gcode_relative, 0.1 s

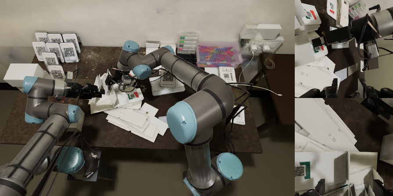R 418 209 142, -25 36 -90, -28 86 42, 87. L 313 251 272, 18 -82 -54, 1 -55 84, 41. Camera -107 -8 1055, 46 3 -89, 4 -100 -1

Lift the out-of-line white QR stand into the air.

T1 G91 G1 X0.2 Y-0.3 Z0.4
T2 G91 G1 X0.0 Y0.0 Z0.0 A0.0 B0.0 C0.0 S40.7
